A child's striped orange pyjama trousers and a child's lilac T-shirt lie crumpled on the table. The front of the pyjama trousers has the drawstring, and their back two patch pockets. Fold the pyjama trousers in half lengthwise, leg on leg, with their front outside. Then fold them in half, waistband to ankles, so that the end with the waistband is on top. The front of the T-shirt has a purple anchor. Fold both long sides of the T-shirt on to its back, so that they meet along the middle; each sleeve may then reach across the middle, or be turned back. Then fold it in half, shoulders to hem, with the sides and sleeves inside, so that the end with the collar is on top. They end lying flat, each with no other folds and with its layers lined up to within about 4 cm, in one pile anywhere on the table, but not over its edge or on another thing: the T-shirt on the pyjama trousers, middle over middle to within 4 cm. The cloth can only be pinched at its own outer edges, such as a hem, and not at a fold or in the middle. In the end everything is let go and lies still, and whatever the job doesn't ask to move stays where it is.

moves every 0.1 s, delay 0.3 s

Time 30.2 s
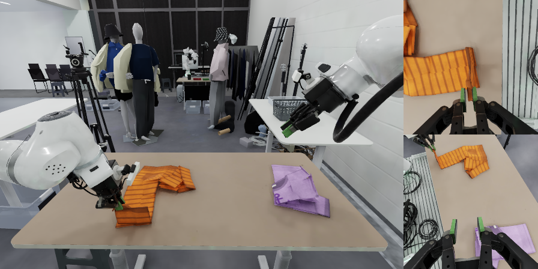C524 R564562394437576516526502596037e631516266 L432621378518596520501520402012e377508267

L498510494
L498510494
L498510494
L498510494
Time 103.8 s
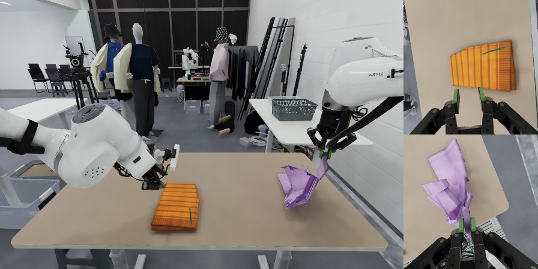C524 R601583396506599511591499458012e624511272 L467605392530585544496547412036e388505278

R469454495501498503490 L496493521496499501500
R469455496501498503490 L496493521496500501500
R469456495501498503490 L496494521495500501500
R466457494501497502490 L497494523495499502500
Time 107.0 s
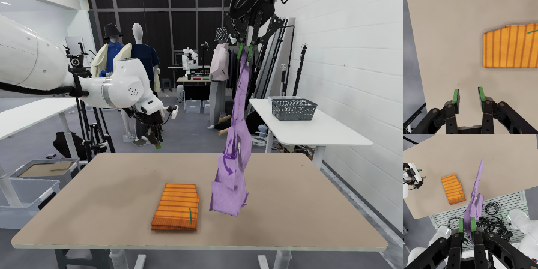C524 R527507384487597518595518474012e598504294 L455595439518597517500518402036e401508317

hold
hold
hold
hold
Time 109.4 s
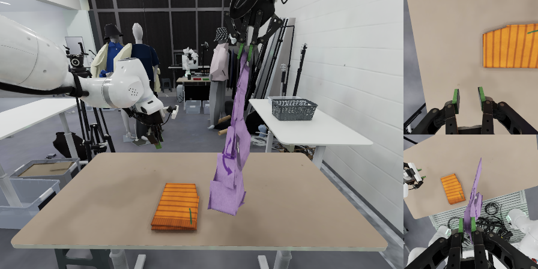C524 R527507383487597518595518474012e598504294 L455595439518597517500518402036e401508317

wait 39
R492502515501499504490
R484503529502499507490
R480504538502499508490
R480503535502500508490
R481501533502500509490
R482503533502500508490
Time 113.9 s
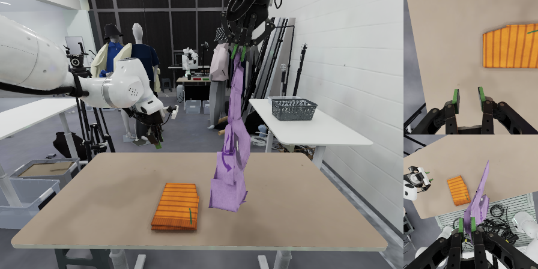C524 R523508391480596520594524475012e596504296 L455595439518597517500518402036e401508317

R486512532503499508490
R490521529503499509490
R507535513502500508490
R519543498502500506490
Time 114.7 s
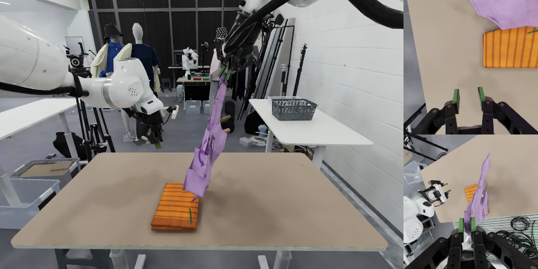C524 R518524410461589525586545476012e600504295 L455595439518597517500518402036e401508317

R540545489501500502490
R540545488
R539545488501499502490
R541545488
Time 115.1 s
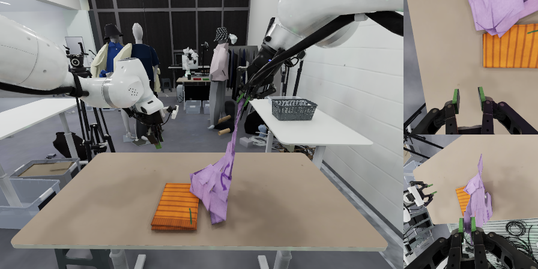C524 R534544406458587525585548477012e611506282 L455595439518597517500518402036e401508317

R541544489501500500490
R541544488501500498490
R541544488500500496490
R542544488499499496490
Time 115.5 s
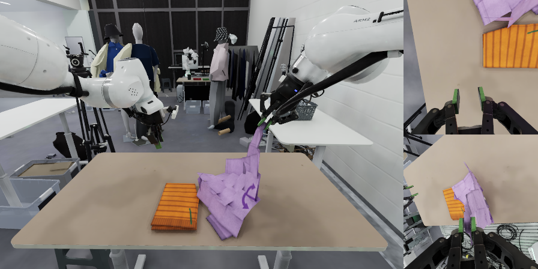C524 R551562402456586525584549477012e619509272 L455595439518597517500518402036e401508317

R542544488500499496490
R542544488500500496490
R540543488500500495490
R539541489499499495490
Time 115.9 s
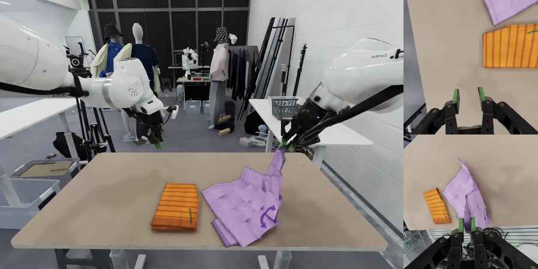C524 R570580397461589524586544476012e622512265 L455595439518597517500518402036e401508317

R537539490499499495490
R537538491499499495490
R534536492500500494490
R534536492499500494490
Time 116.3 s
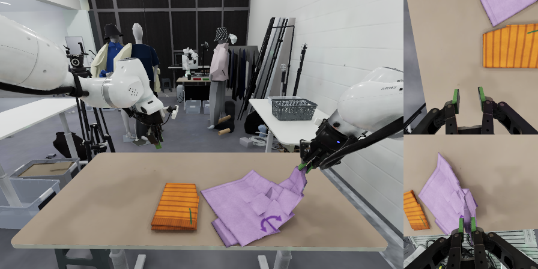C524 R587598393467592523589538475012e622514261 L455595439518597517500518402036e401508317

R531534492499499494490
R530532494499499495490
R527529495499499495490
R525529494499499495490
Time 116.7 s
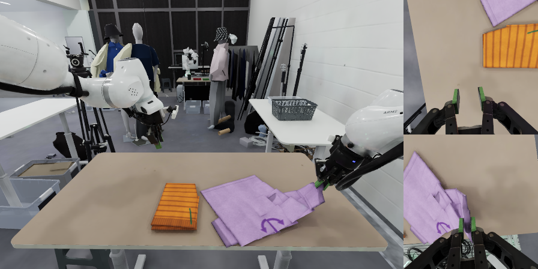C524 R602612389475595521592530475012e619512262 L455595439518597517500518402036e401508317

R521526495499500494490
R519524495499500494490
R517523495499499494490
R516522496499499494490
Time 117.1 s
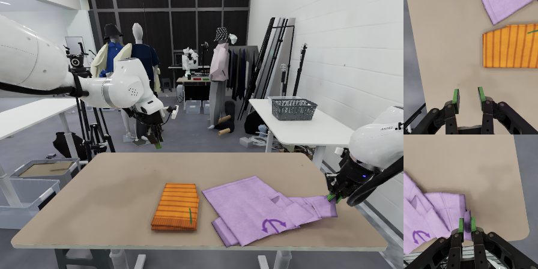C524 R614624387482597519594523474012e617510268 L455595439518597517500518402036e401508317

R509514498500499497490
R501505499
R498499499
R497500499
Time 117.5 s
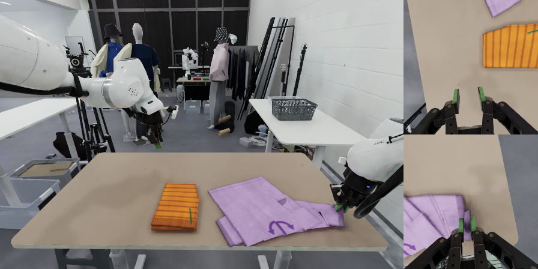C524 R621633385490598517595514474012e614508274 L455595439518597517500518402036e401508317

R497501499
R497501499
R498501499
hold
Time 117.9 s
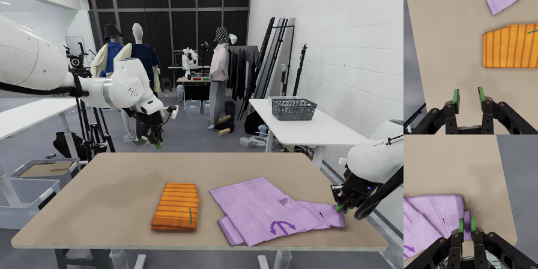C524 R622633385490598517596514474012e614507275 L455595439518597517500518402036e401508317

hold
hold
hold
hold
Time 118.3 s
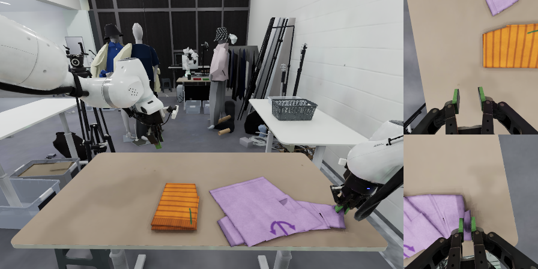C524 R621633385490598517596515475012e614507275 L455595439518597517500518402036e401508317

R500500500500500500519
R500500500500500500519
R500500500500500500519
R500500500500500500511
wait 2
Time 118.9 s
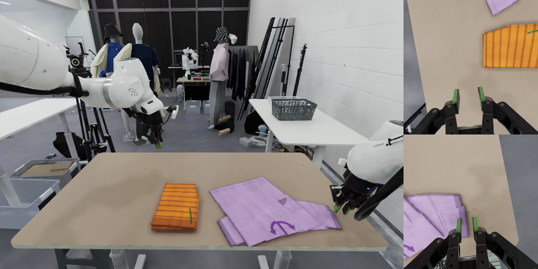C524 R621633385490598517596515475024e614507275 L455595439518597517500518402036e401508317

hold
hold
hold
hold
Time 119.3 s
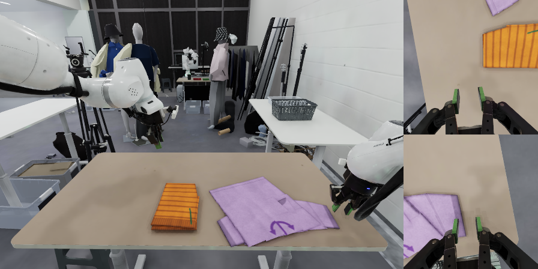C524 R621633385490598517596515475031e614507275 L455595439518597517500518402036e401508317

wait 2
R497484502500495499506 L505501499500499500500
R494468505500489499506 L509502497499498500500
R485467513500480498505 L518504495499496500500
R480479520500473496500 L523504494499495500500
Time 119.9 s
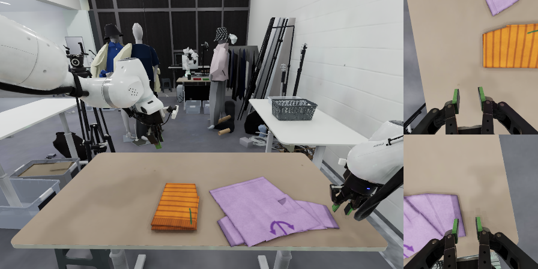C524 R621633385490598517596514476031e614508274 L455595439518597517500518402036e401508317

R475491526500471496500 L526505493499495500500
R477490527500471497500 L525506493499495500500
R479491525500471498500 L524508494499495499500
R477493525500471498500 L526508494500494499500
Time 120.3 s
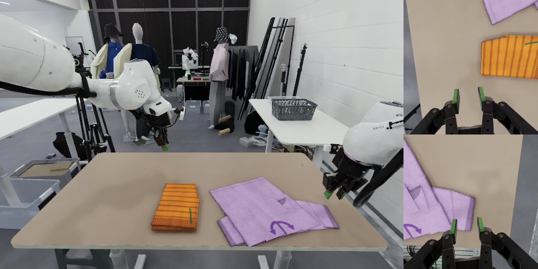C524 R613622392488598515599510510037e617509273 L463597436517597516506516401036e403509318

R476496526501470498500 L525509494499494499500
R477496526501471498500 L525510493499495500500
R478498525501471498500 L525511494499495500500
R477499526501470499500 L525511493500495500500
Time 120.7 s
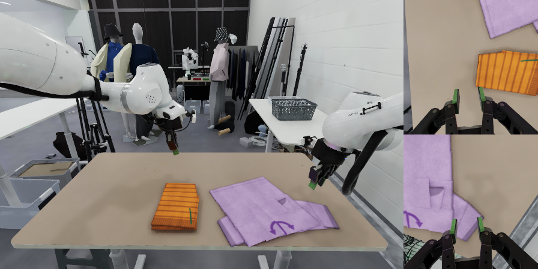C524 R603618402487598511585506552037e616507285 L474600433518597516514514402036e406510320

R477500527501471499500 L525512493499495499500
R477501526501471499500 L525513494499494499500
R476502526502471500500 L525515495499494500500
R477503526502471500500 L526515494500495500500
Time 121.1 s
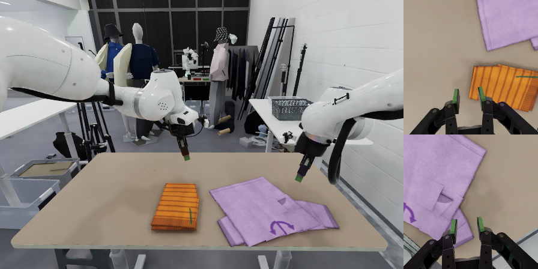C524 R593618413485599507553502585037e611506298 L485605429517597515521511403036e410512322

R477505526502471500500 L526515493499495500500
R475506526502471500500 L525516493499495499500
R473508530502472501500 L528520493499495500500
R471510532501474501500 L532524492500495499500
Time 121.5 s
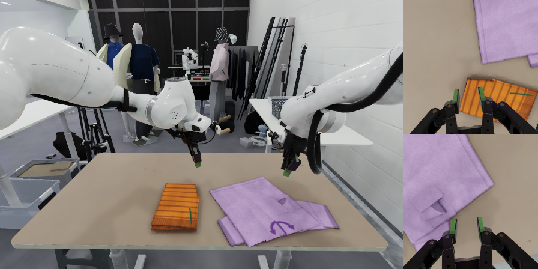C524 R583619423484599504511498599037e598507310 L496611426517597515529509405036e414515325

R470511533501480501500 L533525492500496500500
R471511531501486501500 L530524493
R484506517500493501500 L516512498
R497501504 L504502501
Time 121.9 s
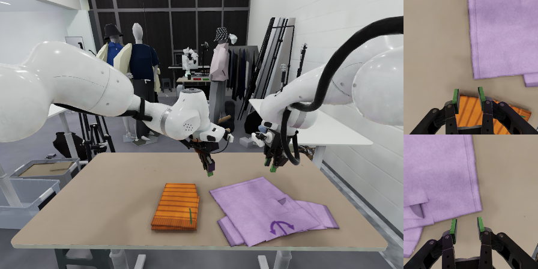C524 R571622435482598501471494595037e583512322 L508620422517598514536507407036e420519329

R502498498 L497496502
L498498500
R499502499
R500502499
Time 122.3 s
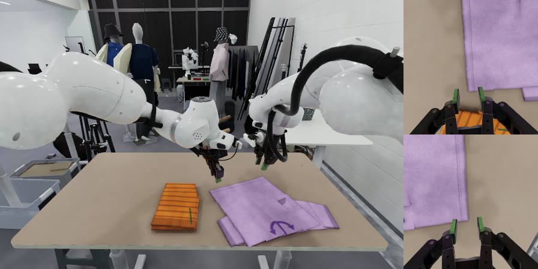C524 R565624442482598500462493592037e577516329 L514625421517598514537507407036e425522331

hold
hold
hold
R501514501 L500514501500498500500
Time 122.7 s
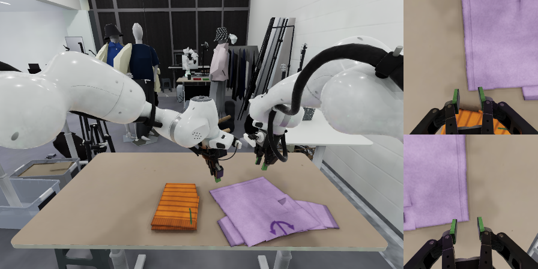C524 R565624441481598499462494592037e577516329 L514625421516598514537507407036e424522331

R501529501 L501529503
R501534503501499500500 L503534504
R500527503 L503528505
R499515502 L501515503
R500513501 L501511501
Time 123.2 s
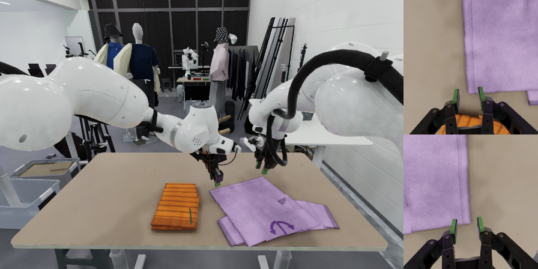C524 R566632441482598499462494592037e576518332 L514632421516598514538507408036e426524332

R499510501 L501509501
R499507501 L501506501
R500502501 L500503501
L500502501
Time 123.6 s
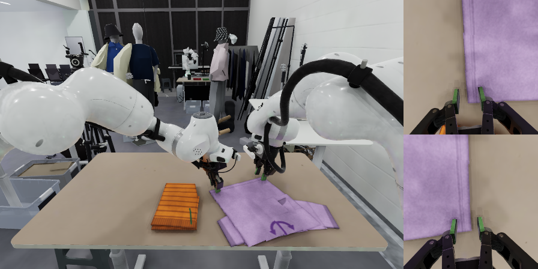C524 R566639442482598499461494592037e574520335 L514639422516598514538507408036e428527335

R500501500500499500464 L500502501500499500464
R500501500500499500464 L500502501500499500464
R500501500500500500466 L500502501500500500467
R499502500500500500475 L499503502500500500476
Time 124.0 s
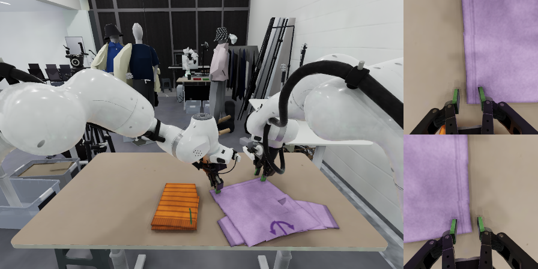C524 R565640442482598499461494592037e574521335 L514640422516598514538507408036e428527335

R499503499500500500483 L500503500500500500484
R500502498499500500488 L501502499500500499488
R500502498499500500489 L501502499500500499488
R499502498499500500489 L501502499500500500488
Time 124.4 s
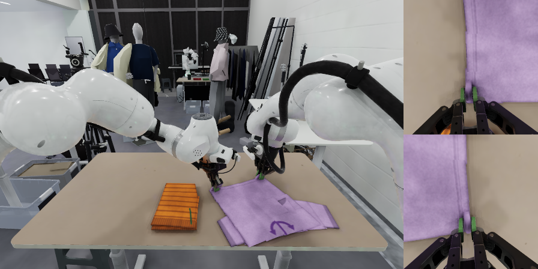C524 R566639442482598500461493592012e574521335 L514640423516598515539508408012e428527335

R500502498 L501502499
R500502498 L501502499
R499502498 L501502499
R499502498 L501502499
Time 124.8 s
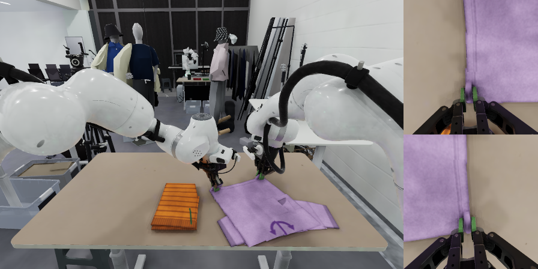C524 R566639442482598499461493592012e574521335 L514640423516598515539508408012e428527335

R500502498 L501502499
R500502499 L501502499
R499502499 L501502499
R499502499 L501502499
R500502499 L501502499
R499502499 L501502499
R499502499 L501502499
R499502499 L501502499
R499502499 L501502499
R499502499 L501502499
R499502499 L501502499
R499502499 L501502499
R499502499 L501502499
R500487497 L503487498
R501472496500502500490 L504472497499501500490
R502457495 L505457497500502500490
R503454494501502501490 L503454498501503500490
R505454496502503501490 L503455499502503501490
R506451497504503501490 L504452501503502501490
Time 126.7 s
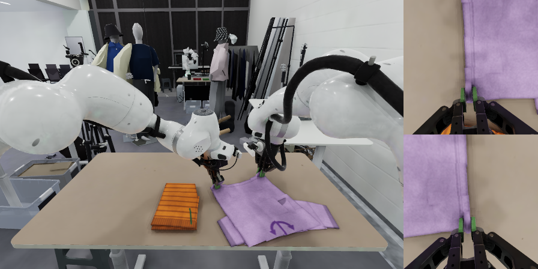C524 R566633442482598500462493592012e576518332 L515633422516598515538508408012e427525334

R507445496506503501490 L505444502505502502490
R508443496507503502490 L504442503507503503490
R508443497507503502490 L504443505507503503490
R508444499507504502490 L504443506507503503490
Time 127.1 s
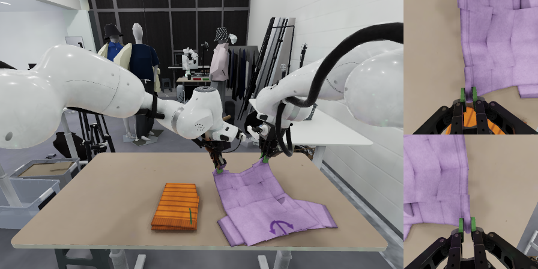C524 R568613441480598505466488593012e585512323 L517613422516597518534512407012e424520329

R508444499507504501490 L503443508508504503490
R508443499508505502490 L503442508508504503490
R508443498508505502490 L503443509508504503490
R508444499508505501490 L502443512508505503490
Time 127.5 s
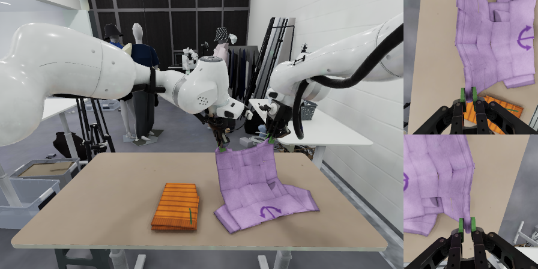C524 R571589441477596517471477593012e596507311 L519589425514595528528524407012e422517325

R507444500508506501490 L502443512509506502490
R506443500508507501490 L501443512509506502490
R504444499509507501490 L497443512509505502490
R502444498510506501490 L495443511509505502490
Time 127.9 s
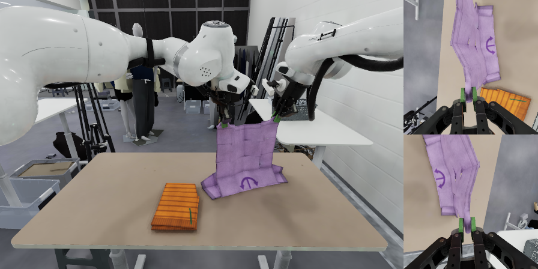C524 R573565441475592530479464591012e605505301 L521566429513591539520536409012e422517323

R497445499511506501490 L491444512511506502490
R497445500511506501490 L489444512511506502490
R490447500510506501490 L482446510510505501490
R486449500509506501490 L477447510509505501490
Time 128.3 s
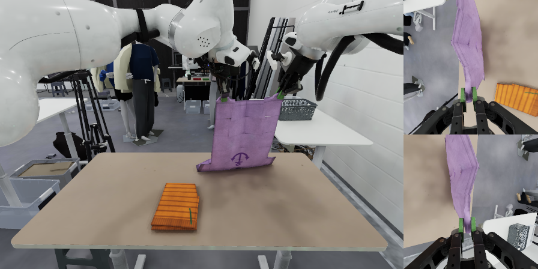C524 R573541441477586545488451587012e609505294 L520542434515585551511549414012e422517323

R476456500505506500490 L466456508505504501490
R469462500502505500490 L460462507502504500490
R462472502498504499490 L454472504498503500490
R461477502497503499490 L452478502496502499490
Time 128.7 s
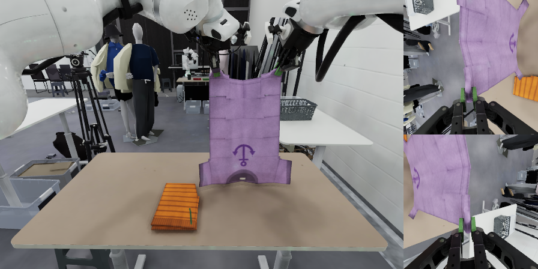C524 R567520441479578558496440580012e609505292 L512520439518577561504561421012e419515321

R461483501496502499490 L453486500496501500490
R461485500498502500490 L455489500497501500490
R463491500498502501490 L457494498
R465493500499503500490 L459495497
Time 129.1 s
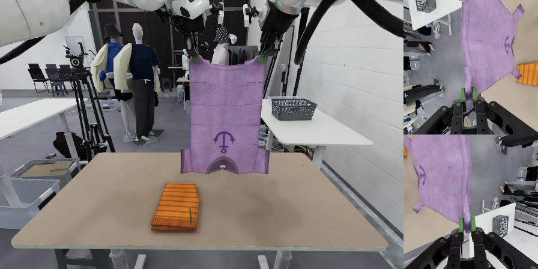C524 R550509441482580558499441581012e600505299 L493509441519579559501560420012e411511318

R466495500 L460498498500499499490
R465496500 L462499498
R466498500500502500490 L462500498
R468497501 L462499498500499499490
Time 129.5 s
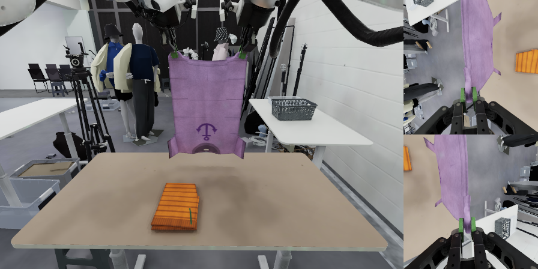C524 R533507441483581556501443582012e592506306 L474507442519580557501558418012e404507312

R482496500 L478499498
R498496500 L495499498
R507495499 L504499498
R504496498
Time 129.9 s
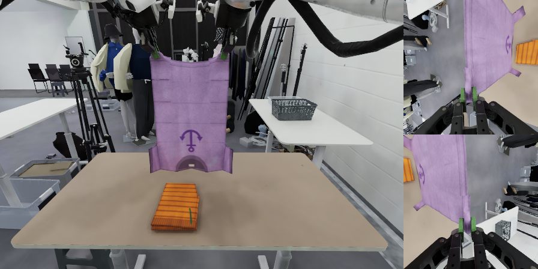C524 R518508441484581556501444583012e585507311 L459507442518580557503558418012e397505306

R502498499 L499497499
R502498500 L499497499
R502498499
R501498499
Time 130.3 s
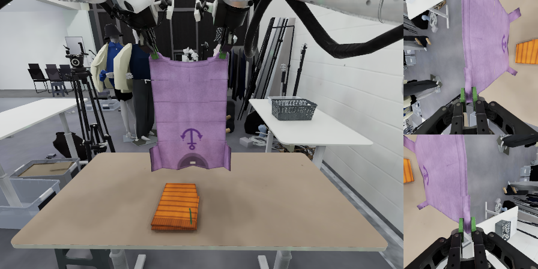C524 R518507441484581556502444583012e584508312 L459507441519580557503558418012e397505305

hold
hold
hold
hold
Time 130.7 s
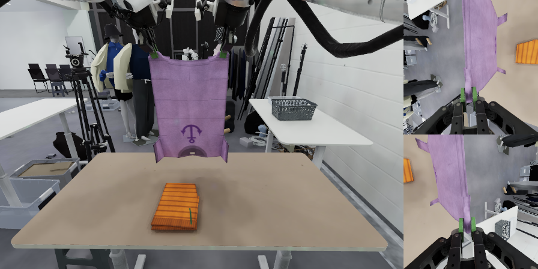C524 R518506441484581556502443582012e584508312 L459507441519580557503558419012e397505305

hold
hold
hold
hold
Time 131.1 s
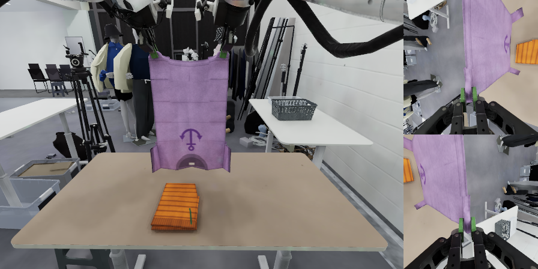C524 R518506441484581556502443582012e584508312 L459507441519580557503558418012e397505305

hold
hold
hold
hold
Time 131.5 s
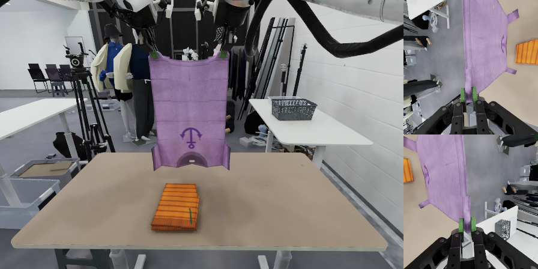C524 R518506441484581556502443582012e584508312 L459507441519580557503558418012e397505305

hold
hold
hold
hold
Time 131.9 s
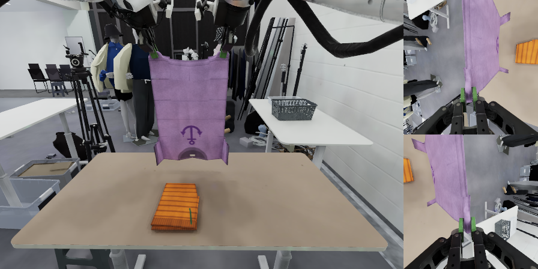C524 R519506441484581556502443582012e584508312 L459507441519580557503558418012e397505305

hold
hold
hold
hold
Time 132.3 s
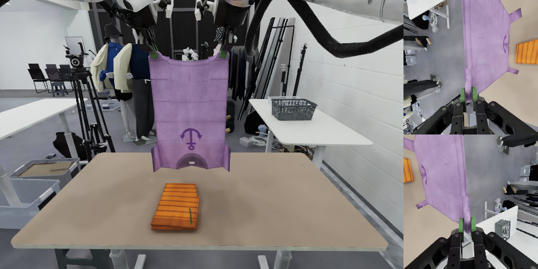C524 R518506441484581556502443582012e584508312 L459507441519580557503558418012e397505305

hold
hold
hold
hold
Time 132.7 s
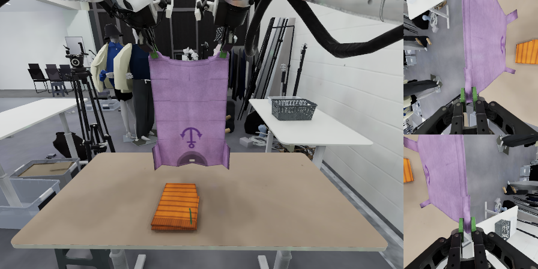C524 R518506441484581556502443582012e584508312 L459507441519580557503558418012e397505305

hold
hold
hold
hold
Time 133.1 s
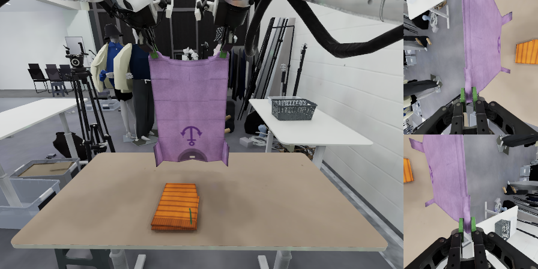C524 R518506441484581556502443582012e584508312 L459507441519580557503558418012e397505305

hold
hold
hold
hold
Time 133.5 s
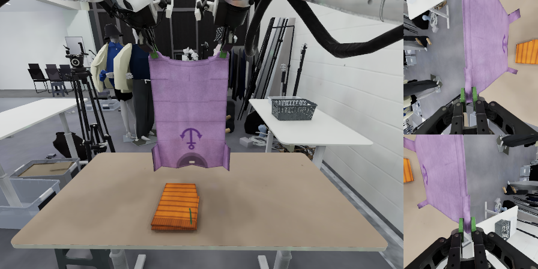C524 R518506441484581556502443582012e584508312 L459507441519580557503558418012e397505305

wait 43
R493510516 L492510516
R485519533 L484519532
R479525556505500500490 L481525555504501500490
R480521564509500500490 L484522563508501500490
R482509564516500500490 L485510565516500500490
R482499564521500500490 L483501564522500501490
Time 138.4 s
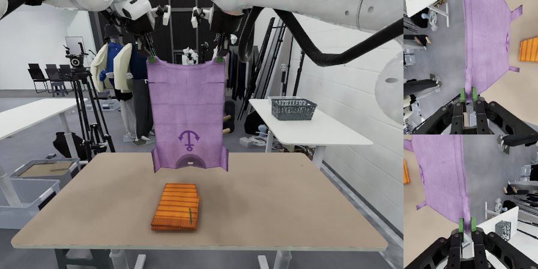C524 R515512450485581557502443582012e579511318 L454512450518580558503558419012e398506309

R489500552519500500490 L490501550519500501490
R499507540513500499490 L498508539513500500490
R504509521505500500490 L503511522505500500490
R500513509498500500490 L501514510499500500490
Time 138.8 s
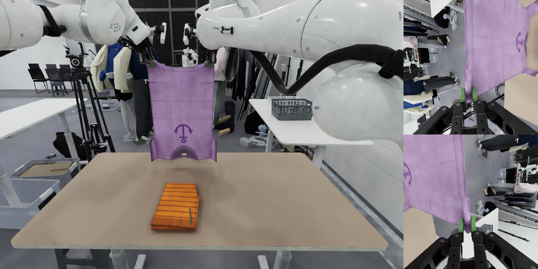C524 R506516477485565574502425566012e571519330 L447516477518564575502576435012e400509319

R498523491490499501490 L500522490490500500490
R499530481485499501490 L501528480485501500490
R501540463484499501490 L501540463484501500490
R500546451485499500490 L501546452485501499490
